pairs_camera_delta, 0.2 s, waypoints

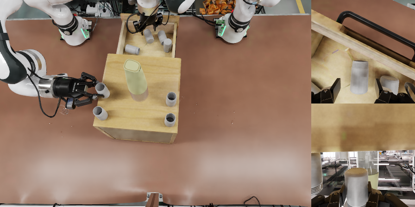R -205 -49 710, 100 8 -5, 9 -94 33, 40. L -38 -370 948, -4 17 98, 94 -34 9, 66. Camera 1046, -2 -34 -94

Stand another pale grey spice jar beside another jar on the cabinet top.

R: position x=+0 y=+0 z=+3 rotation rx=+0.0 ry=-0.4 rz=-0.1 grip=-40 | L: position x=+0 y=+0 z=+0 grip=+1
